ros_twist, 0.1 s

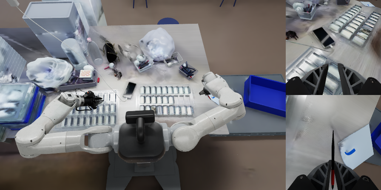R 400 -540 99, 9 -25 -96, 32 -91 27, 5. L 333 288 204, 34 -64 -69, -84 -54 8, 18. Camera -164 -14 1232, 46 0 -89, -3 -100 -2

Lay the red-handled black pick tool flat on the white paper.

right_twist: {linear: {x: 0.059, y: -0.191, z: -0.054}, angular: {x: -0.07, y: -0.04, z: -0.29}}
right_gripper: {position: 0.000}
left_twist: {linear: {x: 0.000, y: 0.000, z: 0.000}, angular: {x: 0.00, y: 0.00, z: 0.00}}
left_gripper: {position: 0.019}
